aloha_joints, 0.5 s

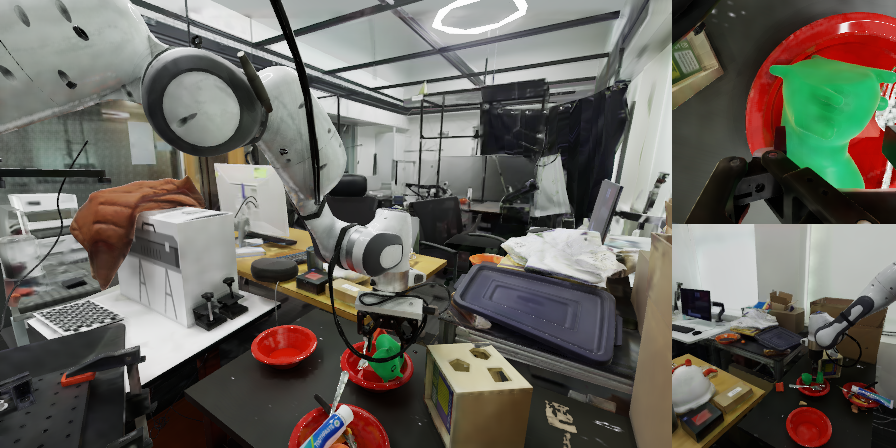R joints -15 68 16 -76 -23 140 -30, 698 -15 84, -2 0 -100, -63 78 2, 72. Camera 232 -478 533, 56 80 -20, 82 -57 -1
[-0.253, 1.185, 0.285, -1.333, -0.406, 2.448, -0.522, 0.82]

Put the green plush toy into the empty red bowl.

[-0.234, 1.265, 0.272, -1.243, -0.412, 2.467, -0.533, 0.81]
